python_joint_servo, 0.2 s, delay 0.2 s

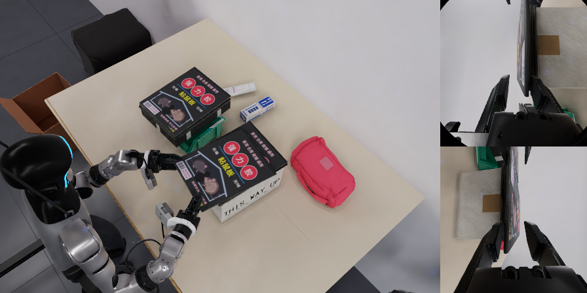R joints -14 -33 -28 -19 -27 -30 53, 313 -167 173, 82 55 -17, 20 0 98, 33. L joints -28 -2 -15 -21 79 -12 -33, 335 -35 172, 79 -61 0, 0 1 -100, 33. Camera 90 -581 1151, 32 45 -84, 82 -58 0
right.servo_j([-0.240, -0.570, -0.490, -0.336, -0.464, -0.516, 0.922])
right.gripper.move(0.033)
left.servo_j([-0.487, -0.035, -0.256, -0.374, 1.382, -0.206, -0.577])
left.gripper.move(0.033)

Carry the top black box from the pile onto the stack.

right.servo_j([-0.234, -0.558, -0.541, -0.133, -0.555, -0.784, 0.707])
right.gripper.move(0.032)
left.servo_j([-0.441, -0.015, -0.256, -0.402, 1.368, -0.226, -0.560])
